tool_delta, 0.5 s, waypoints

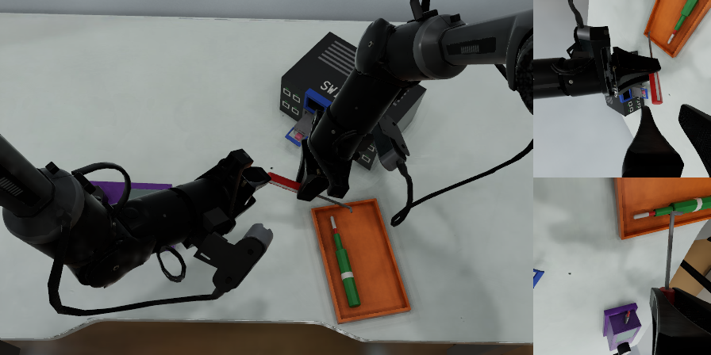R 60 599 309, -35 89 -30, 7 -29 -95, 14. L -12 542 279, 60 58 55, -47 81 -33, 34. Camera 707, 1 88 48, 100 -1 0

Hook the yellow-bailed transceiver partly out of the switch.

R499503499497499502486 L499504535500497506501
